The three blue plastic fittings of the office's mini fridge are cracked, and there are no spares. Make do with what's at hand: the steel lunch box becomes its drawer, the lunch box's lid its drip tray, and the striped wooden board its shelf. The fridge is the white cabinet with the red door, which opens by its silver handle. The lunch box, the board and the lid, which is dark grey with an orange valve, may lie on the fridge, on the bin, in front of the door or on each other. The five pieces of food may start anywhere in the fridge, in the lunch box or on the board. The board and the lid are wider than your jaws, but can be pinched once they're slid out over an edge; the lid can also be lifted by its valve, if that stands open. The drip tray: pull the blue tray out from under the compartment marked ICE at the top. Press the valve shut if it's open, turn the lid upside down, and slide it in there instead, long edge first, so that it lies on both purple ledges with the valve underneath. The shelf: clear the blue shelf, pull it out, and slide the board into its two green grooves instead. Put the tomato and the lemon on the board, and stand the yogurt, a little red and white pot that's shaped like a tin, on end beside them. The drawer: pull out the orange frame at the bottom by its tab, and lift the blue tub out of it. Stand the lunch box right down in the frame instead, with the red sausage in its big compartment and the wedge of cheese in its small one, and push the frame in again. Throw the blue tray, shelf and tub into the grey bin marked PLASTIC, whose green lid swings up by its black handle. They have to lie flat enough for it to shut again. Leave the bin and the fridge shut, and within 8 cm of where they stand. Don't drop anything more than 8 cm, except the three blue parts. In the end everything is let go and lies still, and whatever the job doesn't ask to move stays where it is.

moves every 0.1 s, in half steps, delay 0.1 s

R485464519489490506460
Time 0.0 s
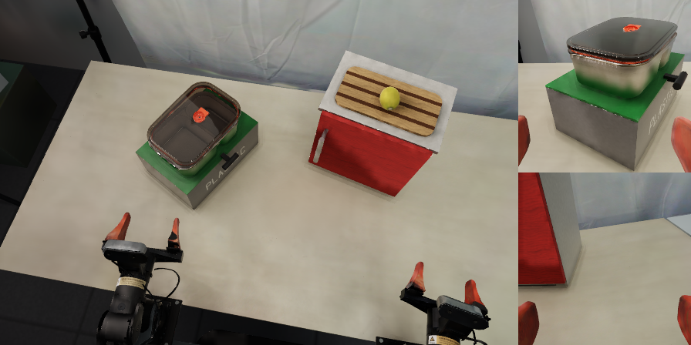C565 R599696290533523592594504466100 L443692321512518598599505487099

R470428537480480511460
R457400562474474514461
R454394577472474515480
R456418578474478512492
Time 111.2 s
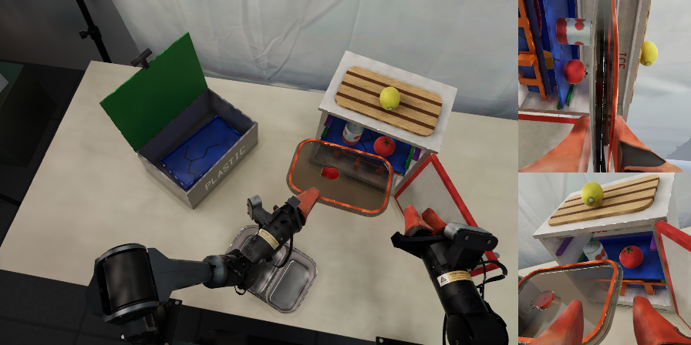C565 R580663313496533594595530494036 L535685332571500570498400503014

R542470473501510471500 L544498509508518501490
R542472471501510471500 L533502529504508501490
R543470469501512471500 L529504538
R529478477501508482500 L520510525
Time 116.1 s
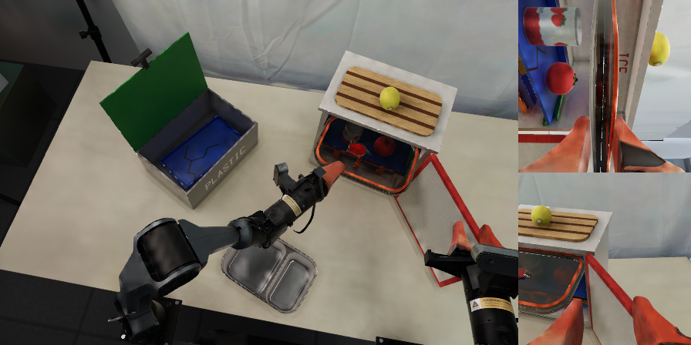C565 R593652302520530593598497480036 L548686349576498564498400498014

L527502554498502500490
L522502549
L525502551
L528500558
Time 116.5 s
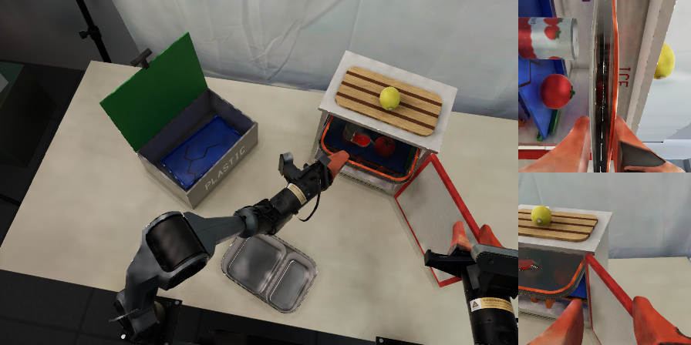C565 R593652302520530593598497480036 L551686357577498564498400499014

L522500547
L522500547
L524500545
L524498549
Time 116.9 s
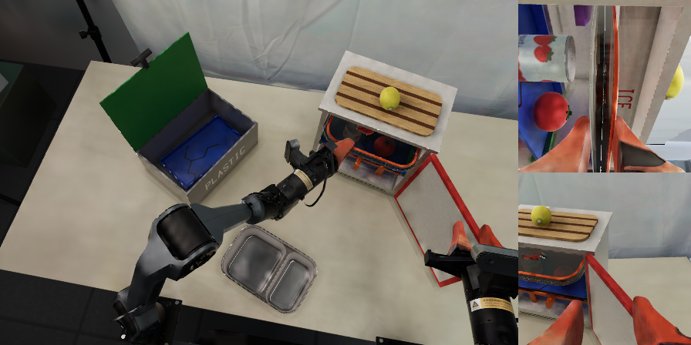C565 R593652302520530593598497480036 L556686366577498564498400499014

L515500532
L512500524
L512500522
L512500524
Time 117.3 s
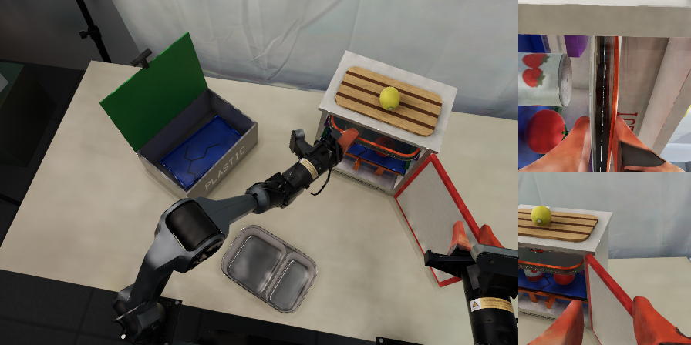C565 R593652302520530593598497480036 L558686371577498564498400499014

L509500521
L509500517
L507498515
L507498517
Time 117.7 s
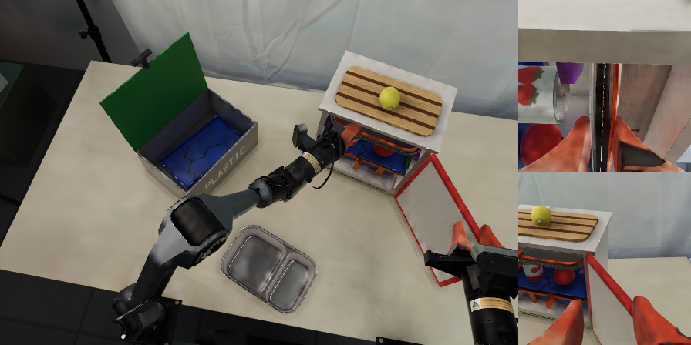C565 R593652302520530593598497480036 L560686375577498564498400499014

L507498515
L506500511
L503500506
hold
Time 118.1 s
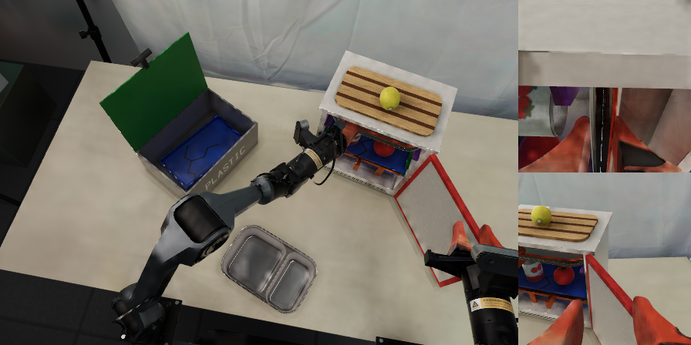C565 R593652302520530593598497480036 L561686376577498564498400499014

hold
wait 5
R500500500500500500527 L501500504500500500514
R500500500500500500527 L502498502500500500514
R500500500500500500515 L501498504500500500511
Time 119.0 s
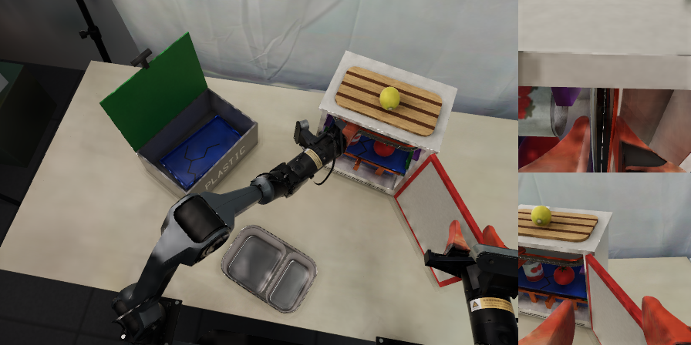C565 R593652302520530593598497480061 L561687376577500564499400501025

L501490504
L500488502
L500488502
L500488502
R481500517502490502500 L488492476
R461500535503480506500 L475494447
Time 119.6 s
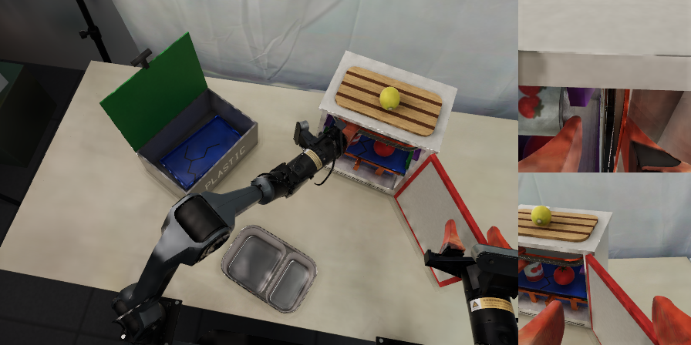C565 R593652303519530593598497481063 L560687376577500564499400501026

R447500549505474507500 L465496425
R437502559506470509500 L459488422499504508500
R431504562508468511500 L456482428499508518500
R435506559508472511500 L456478440498510523500
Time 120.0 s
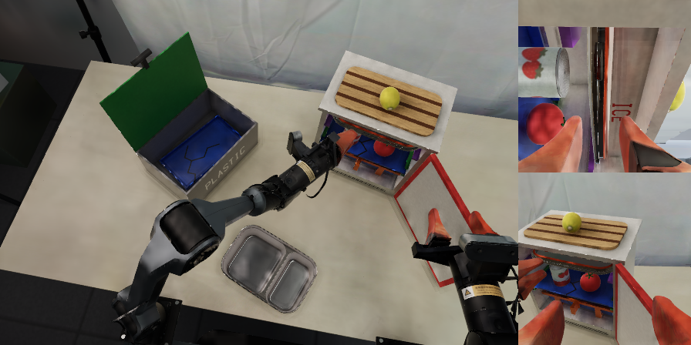C565 R584651311503527596600501497063 L554683365578500562500400499026

R437512561508474513500 L449482450501508530500
R438514565509478515500 L442490455500508535500
R440516565507480515500 L437496460498506537500
R442522564507486515500 L429502463500502536500
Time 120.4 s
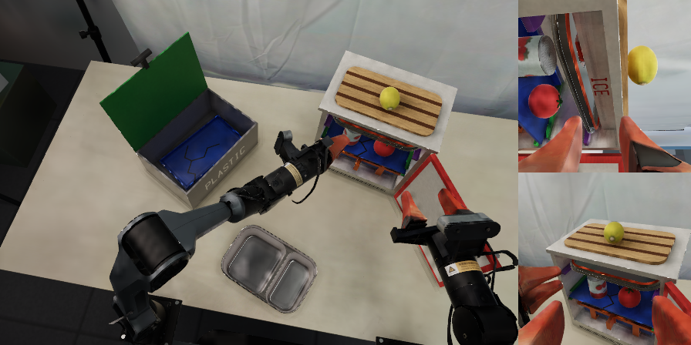C565 R573652321487522597599508511063 L546675358581509558515401495026

R444530566505490515500 L423506464500500538500
R448534563504494513500 L421510466500498536500
R445538558504496513500 L416514471502496536500
R442542554504496513500 L411516474502492536500
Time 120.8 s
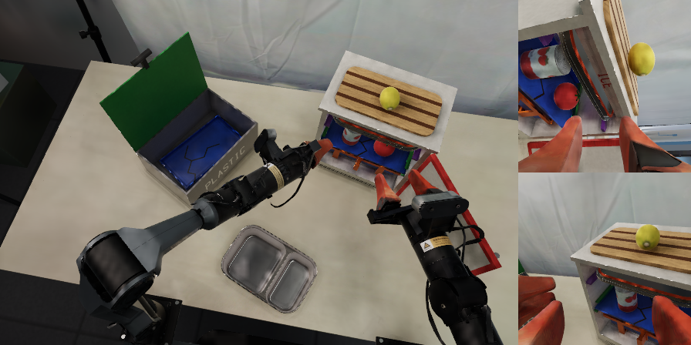C565 R563657331479519596597515519063 L535672353578521559531405492026

R443546550502498514500 L409518476504490536500
R457558546499506508500 L407520479504488534500
R466566542498512502500 L405522479504488534500
R474574541498516498500 L403524479502486534500
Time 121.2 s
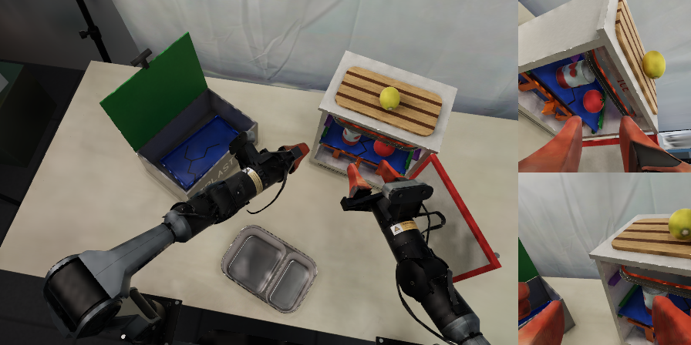C565 R554665339477517596596521519063 L521670350571529564546412489026

R490578540497522492500 L403526477502488534500
R503578540496526488500 L401528476500488535500
R510576539495530485500 L403530475500490535500
R517570542497532484500 L403530475497488533500
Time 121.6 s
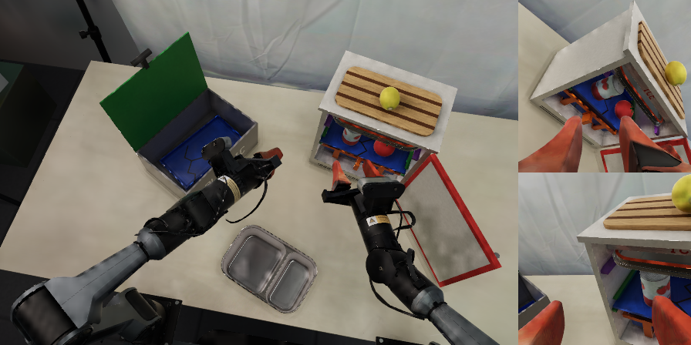C565 R551678345489520597598517508063 L505670347560537571561422489026

R520558547500532486500 L403530477499488531500
R522550549502532486500 L403528479501488530500
R523546553506530485500 L402524484503488532500
R523546555508530487500 L402522486506488534500
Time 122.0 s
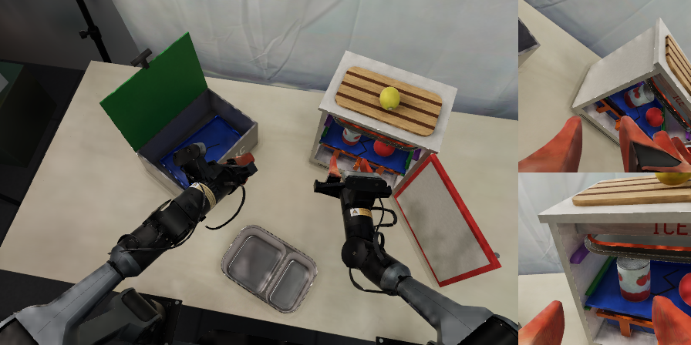C565 R553687353506521598599509492063 L490670345550542576572431490026

R524544559510530486500 L403520488505486532500
R525548555512530488500 L405516489505488532500
R527552550512530486500 L405514491507488533500
R530554544512528486500 L409512491507488533500
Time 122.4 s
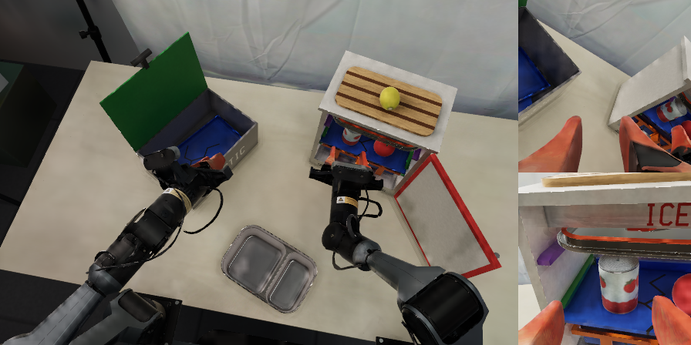C565 R556695363522514597597502478063 L475667344537542583582444491026

R523536527509520490500 L410512484505488532500
R516516512505512495500 L410510480503488532500
R512504502504506499500 L420512481503490530500
R510500500 L423514474501492532500
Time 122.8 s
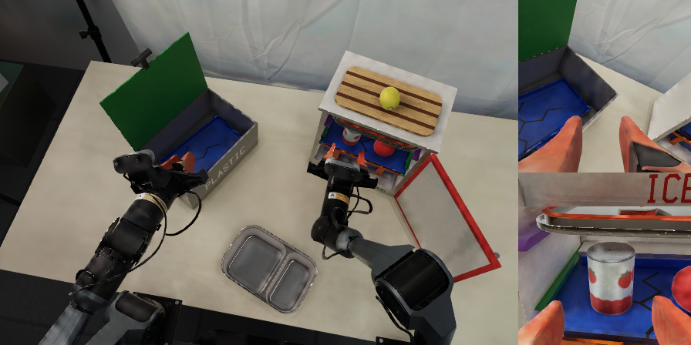C565 R557699366529510595596499471063 L460664343524540588591459494026

R510502498 L422514468502492534500
R508504499 L436516470499494529500
R508504499 L444518467499494529500
R506504499 L452518465496496527500
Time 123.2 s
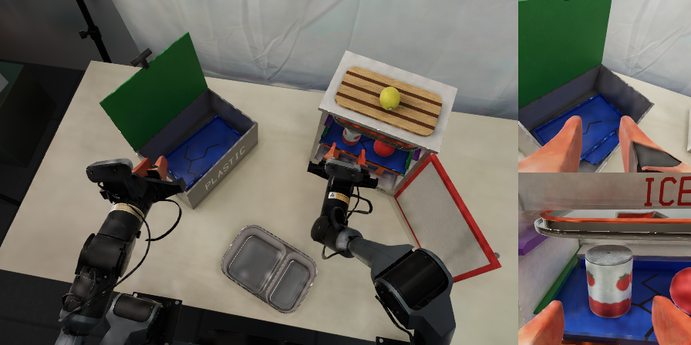C565 R557699366529509595596499471063 L448661339513538592597475496026

R506502499 L454522467496496525500
R504502499 L467524473495498519500
R504502499 L480524475494500515500
R504502499 L484524478492500513500
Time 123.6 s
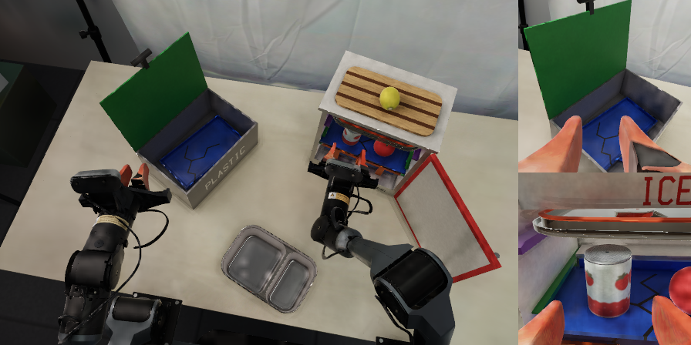C565 R557699366530509595596499470063 L441660335505537593599489499026

L487524480492498511500
L487524482494498511500
L487524484493498509500
L487524484493498509500
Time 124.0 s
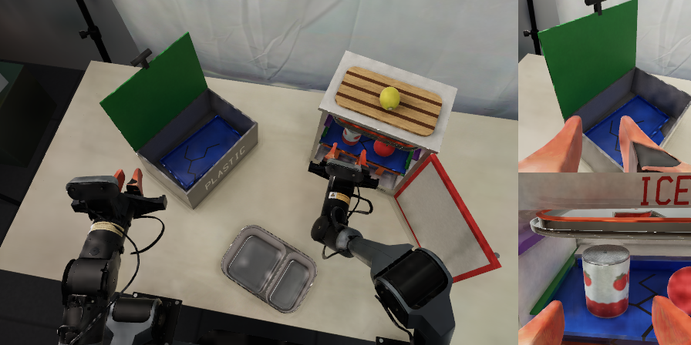C565 R558699366530509595595499470063 L439659332502536593600495500026

L489526484493500509500
L490526486493500509500
L494528491493500505500
L501528494492502499500
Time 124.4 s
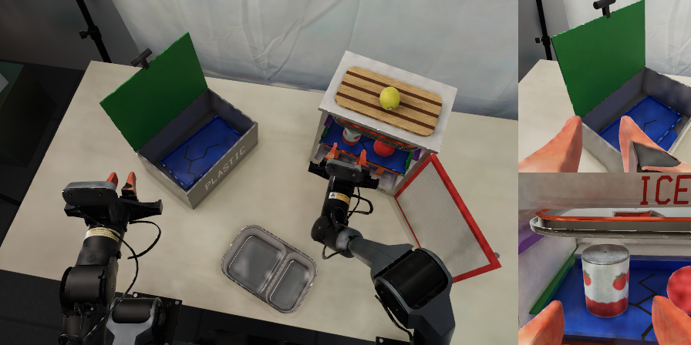C565 R558699366530509595595499470063 L436659330498535594600503501026

L505528495491502495500
L506528497491502495500
L506528497491502495500
L506526497491502497500
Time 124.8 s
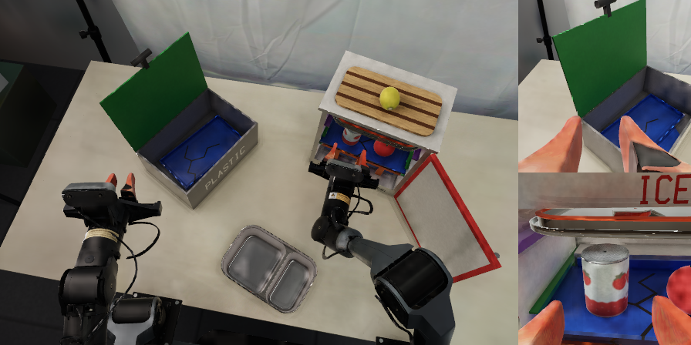C565 R558699366530509595595499470063 L436659330498536593600502501026

L504522497493502497500
L502514500
L502506500
hold
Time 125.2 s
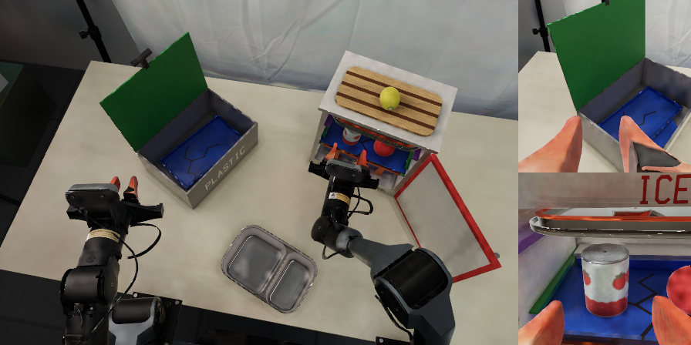C565 R558699366530509595595499470063 L437662330500539592600501500026

hold
hold
hold
R508500527
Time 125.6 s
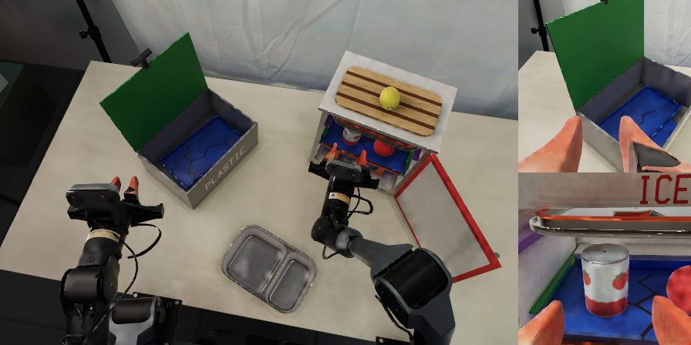C565 R558699366530509595595499470063 L437662330500539592600501500026

R514500548
R516498560
R504496550
R499496543
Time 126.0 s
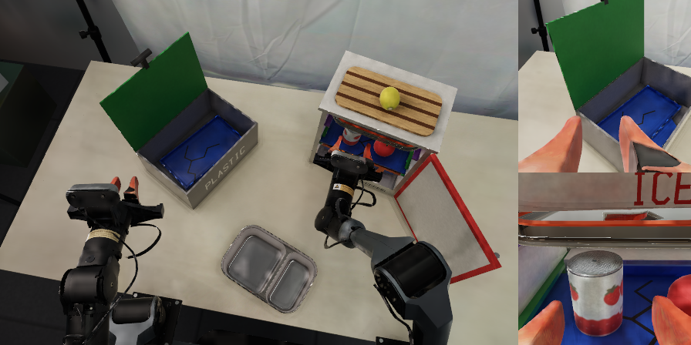C565 R562700373532509594595500468063 L437662330500539592600501500026

R498498539
R498498537
R497498531
R494496527
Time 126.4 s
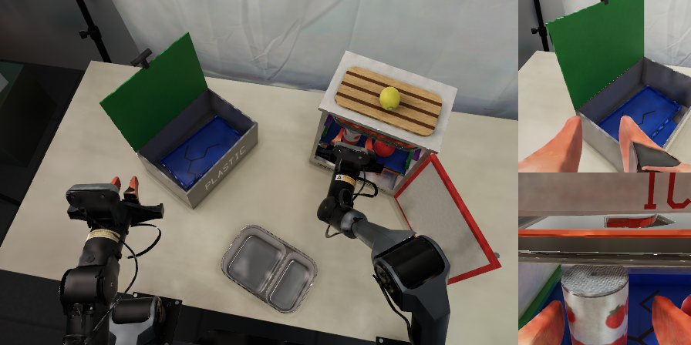C565 R563700378532509594595501468063 L437662330500539592600501500026

R494496525
R496496523
R496496523
R495496521
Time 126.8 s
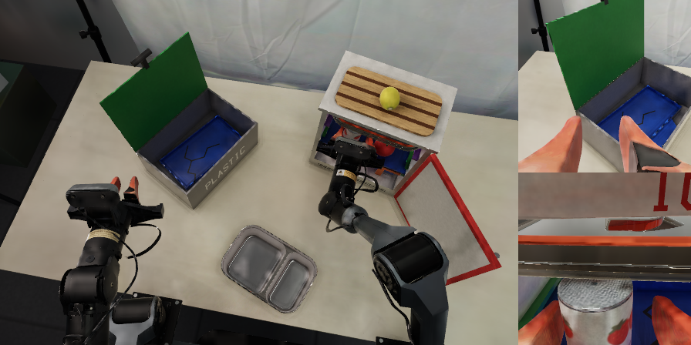C565 R564701381532509594595501468063 L437662330500539592600501500026

R492494515
R489494510
R489494508
R489494508
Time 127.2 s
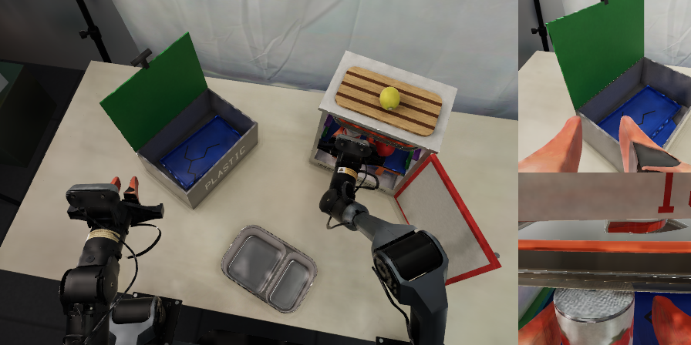C565 R565701382532509594595500468063 L437662330500539592600501500026

R489494506
R491496506
R494498503
R496498501
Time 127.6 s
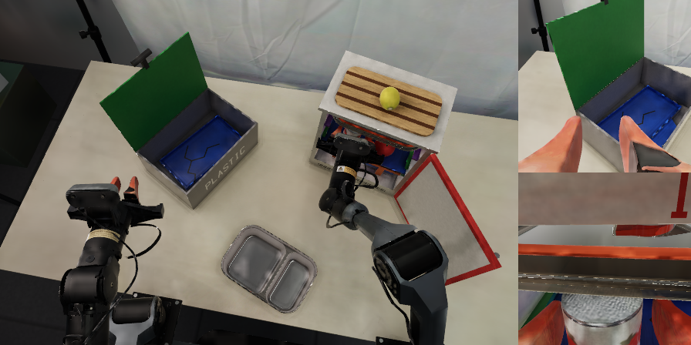C565 R564700383530509595595500470063 L437662330500539592600501500026

hold
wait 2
R500500500500500498495
R500500500500500498495
R500500500500500500491
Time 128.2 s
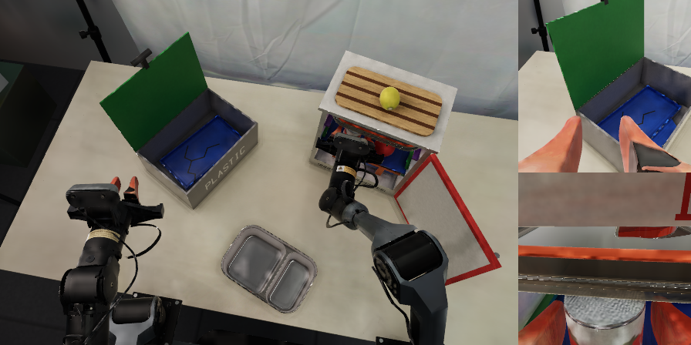C565 R563700383530509595595499470059 L437662330500539592600501500026

R500500500500500500491
R500500500500502500491
R500500500500502500491
R500500500500500500491
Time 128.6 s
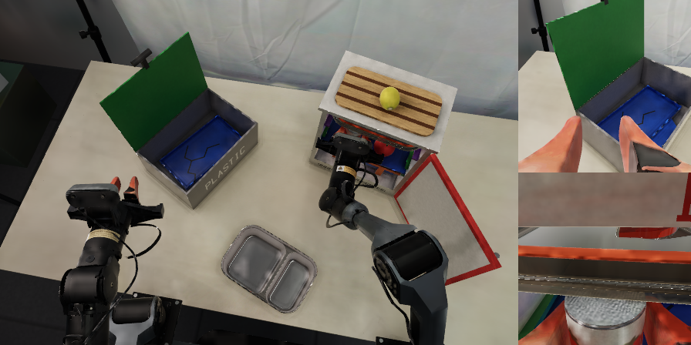C565 R563700383530509595595499470045 L437662330500539592600501500026

R500500498500500500491
R500500498500500502491
R500502498500500502495
R500500498500500500495
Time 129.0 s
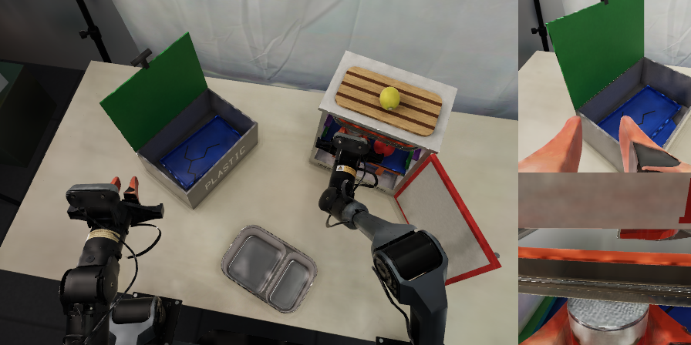C565 R563700383530509595595499470044 L437662330500539592600501500026

R491496471500500500495
R482490442500502500506
R478486427
R475488421502500502500
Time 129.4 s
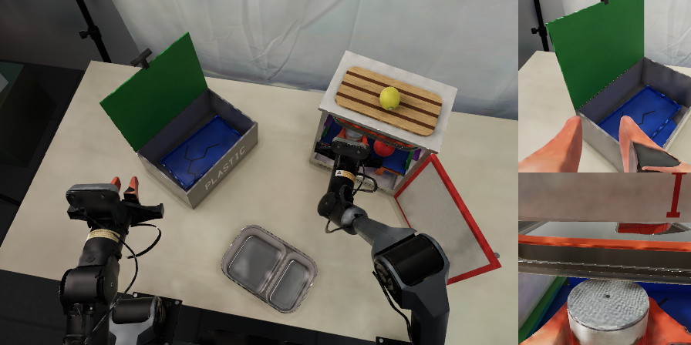C565 R561700376530510595595498470044 L437662330500539592600501500026

R475488419
R475488419502498502500
R455496449500488502500
R436506480501476504500
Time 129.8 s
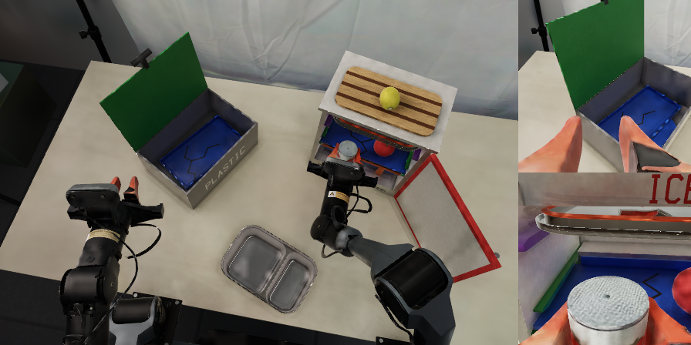C565 R555699364527511596596498473044 L437662330500539592600501500026

R439508500501476504500
R431518511498468502500
R424528519496464501500
R430528520496468501500
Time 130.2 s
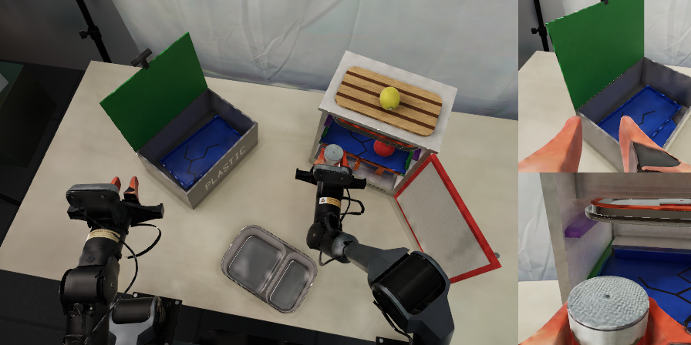C565 R545702365512511599599499488044 L437662330500539592600501500026

R425526523496468501500
R423524527498466500500
R429522526498468500500
R430522528500468500500
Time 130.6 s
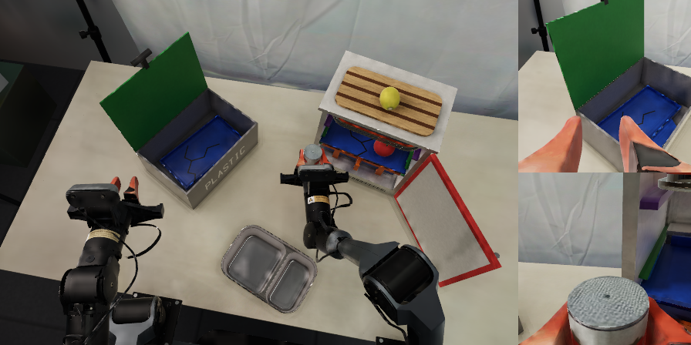C565 R532707369494514599600499507044 L437662330500539592600501500026

R428524532500468500500
R432522531500470502500
R432528531500468500500
R430532530500466500500
